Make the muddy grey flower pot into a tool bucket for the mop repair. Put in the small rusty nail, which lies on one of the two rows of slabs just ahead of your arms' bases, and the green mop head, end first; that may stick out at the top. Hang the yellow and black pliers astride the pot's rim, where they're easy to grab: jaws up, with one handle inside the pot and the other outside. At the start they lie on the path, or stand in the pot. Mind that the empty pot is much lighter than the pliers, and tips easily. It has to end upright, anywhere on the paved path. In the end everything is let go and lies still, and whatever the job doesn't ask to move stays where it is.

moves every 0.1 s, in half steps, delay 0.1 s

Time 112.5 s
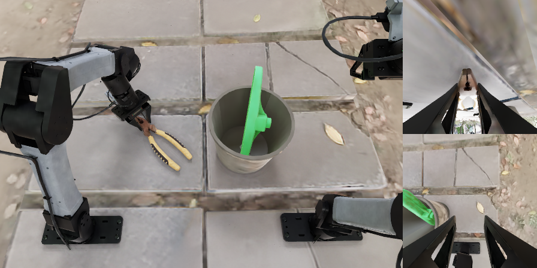C562 R586606344497588547600502501050 L456677350522595477572500570035

L505382496532518510490
L511372495535518510490
L512374494535518510490
L511384491535518510490
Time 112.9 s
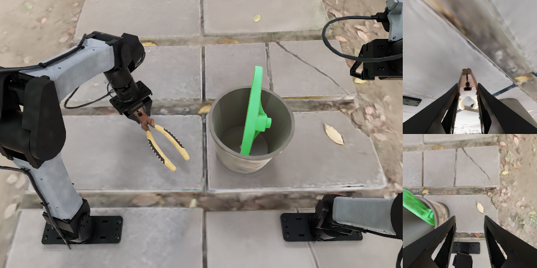C562 R586606344497588547600502501050 L458662350513599490579496561035

L510388490536518511490
L510386490538518512490
L512384494542518510490
L512382494543518508490
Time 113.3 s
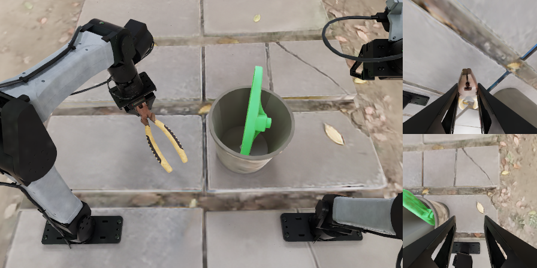C562 R586606344497588547600502501050 L462648347504600503586495551035

L511384495543518508490
L511382495545518510490
L512382496547518509490
L511382495549518507490
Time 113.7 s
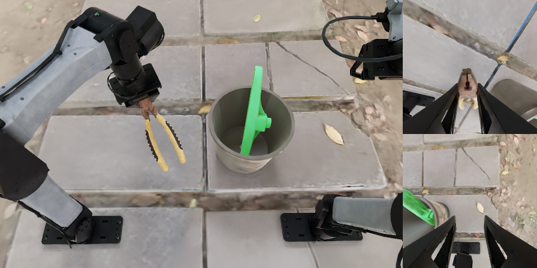C562 R586606344497588547600502501050 L466635344499598518592493539035

L510380497550516506490
L507378500553516505490
L507376500553516505490
L507376500555516505490
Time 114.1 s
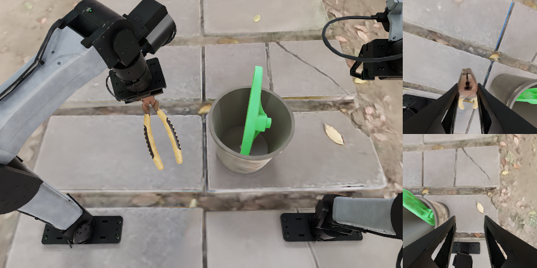C562 R586606344497588547600502501050 L469621341496594535596494526035

L507374500557514503490
L507372500557514503490
L506370502558514502490
L508368503560512501490
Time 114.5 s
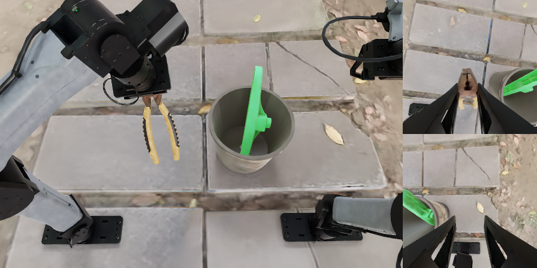C562 R586606344497588547600502501050 L474608337497586551599495513035

L508370503560512501490
L508368503562510499490
L512366504561508497490
L514368505562506495490
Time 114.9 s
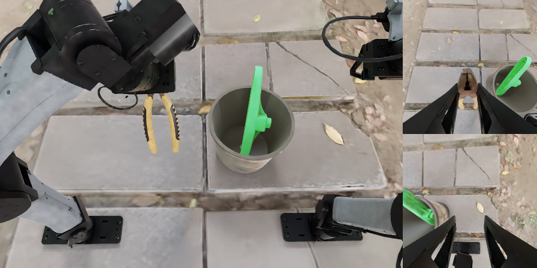C562 R586606344497588547600502501050 L478595333502574568600498500035

L525374506562504492490
L535384510560500491490
L550396513558494484490
L560402515556490476490
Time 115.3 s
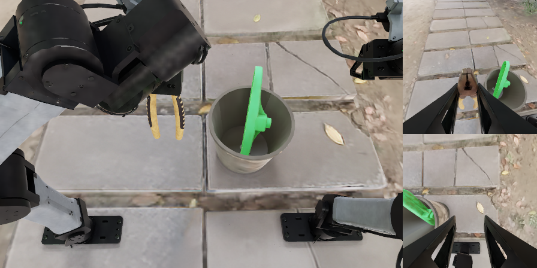C562 R586606344497588547600502501050 L485583330508559580599501490035

L566418517554484469490
L562428519550478464490
L547436521542476461490
L527454524537474462490
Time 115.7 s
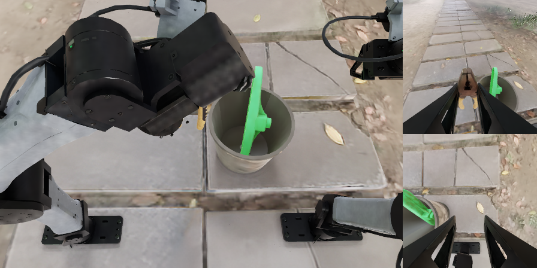C562 R586606344497588547600502501050 L497580329510546588599500489035

L511466522533474464490
L501472520529476466490
L491462516527480465490
L484450516525484464490
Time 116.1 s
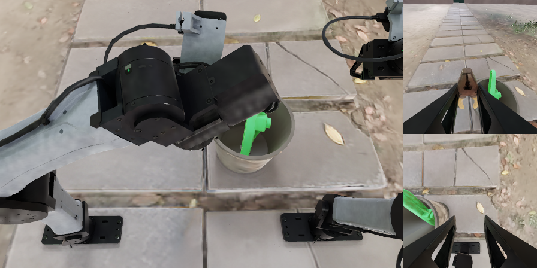C562 R586606344497588547600502501050 L502587330506542590600500493035

L475444514524484463490
L472440515523484465490
L475444514523484467490
L478452514522486469490
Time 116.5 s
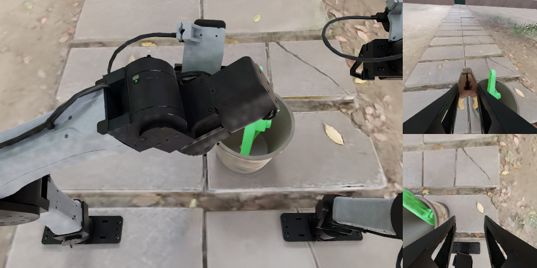C562 R586606344497588547600502501050 L502588330507541591600497494035

L478450514521486471490
L480448515521486471490
L482448515520486472490
L482448515518486474490
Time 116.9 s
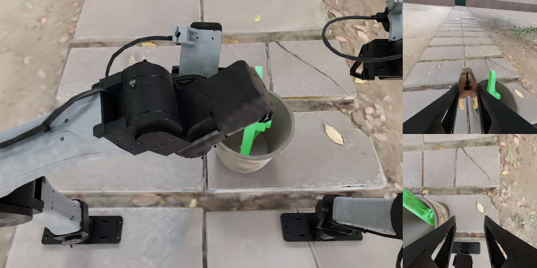C562 R586606344497588547600502501050 L501589330507540591600496494035

L484448516518486474490
L484448516518486474490
L484450513517488475490
L486454510515490479490
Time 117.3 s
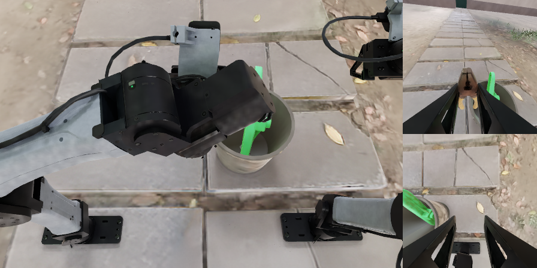C562 R586606344497588547600502501050 L500587330507537593600492496035

L490462507513492482490
L495476507508494489490
L502492504503498495490
L505502503
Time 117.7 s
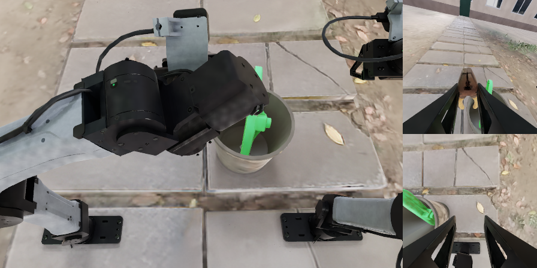C562 R586606344497588547600502501050 L499581331506531595599484499035

L506506502
L503506502
L503508502
L503508500
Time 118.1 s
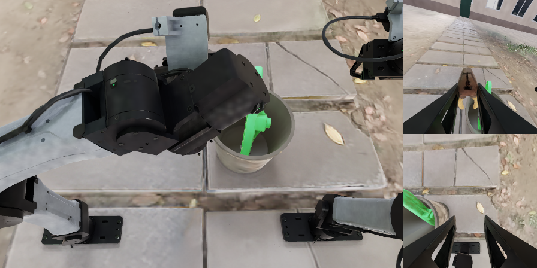C562 R586606344497588547600502501050 L499581331506530595599483499035

L503508500
L504506498
L504506498
L504504498
L503504500
L504504498
L504504498
L503504500
